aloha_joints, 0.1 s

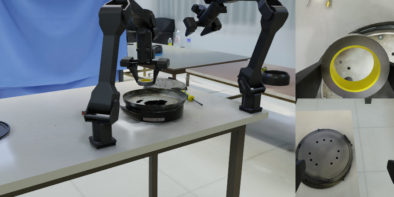R joints 1 71 73 -44 -1 1, 354 -301 273, 74 3 -67, 2 -100 -2, 86. L joints -49 108 91 -66 -1 -4, 247 23 112, 8 -8 -99, -71 -70 -1, 61. Camera -805 625 385, 83 -48 -28, -50 -86 0
[-0.861, 1.884, 1.580, -1.155, -0.012, -0.073, 0.71, 0.020, 1.244, 1.277, -0.772, -0.013, 0.011, 1.00]

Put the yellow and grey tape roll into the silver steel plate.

[-0.901, 1.844, 1.531, -1.146, -0.012, -0.077, 0.58, 0.020, 1.244, 1.277, -0.772, -0.013, 0.011, 1.00]
